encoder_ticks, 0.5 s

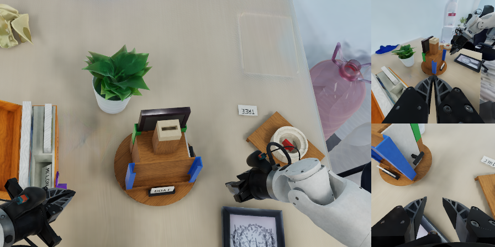R joints -44 -20 21 -111 79 44 -8, 413 -188 62, 37 35 -86, 56 -82 -10, 36. L joints 41 20 -17 -128 -69 -1 -30, 334 218 230, 50 -71 -50, -82 -58 0, 0. Camera 11 193 1170, 45 -21 -87, -9 -98 19
1542,1815,2292,787,2952,2545,1958,36,2513,2276,1859,596,1262,2038,1712,0

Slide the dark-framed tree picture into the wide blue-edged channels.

1485,1920,2315,669,3262,2527,1639,37,2513,2276,1859,596,1262,2038,1712,0
